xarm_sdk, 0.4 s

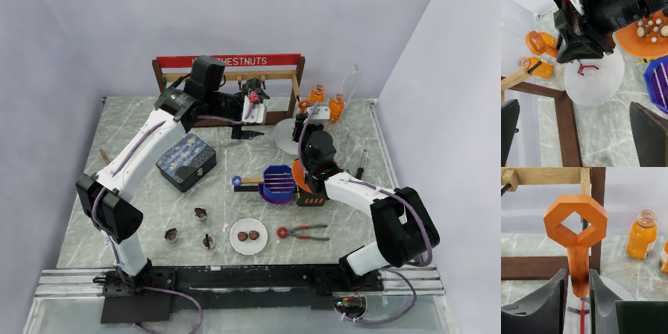R 434 -175 247, 100 2 5, 2 -100 0, 14. L 343 -45 356, 10 -92 -37, -81 14 -57, 88. Camera -175 17 953, 52 -4 -85, -2 -100 3
right.set_servo_cartesian([434.1, -174.8, 246.8, -2.5, -87.3, -176.2])
right.set_gripper_position(131)
left.set_servo_cartesian([342.6, -44.9, 356.4, -123.0, -47.2, -148.3])
left.set_gripper_position(838)

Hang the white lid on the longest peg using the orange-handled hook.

right.set_servo_cartesian([440.4, -177.2, 211.5, 95.5, -89.9, 87.6])
right.set_gripper_position(1)
left.set_servo_cartesian([343.5, -45.6, 354.7, -123.3, -47.2, -148.0])
left.set_gripper_position(844)
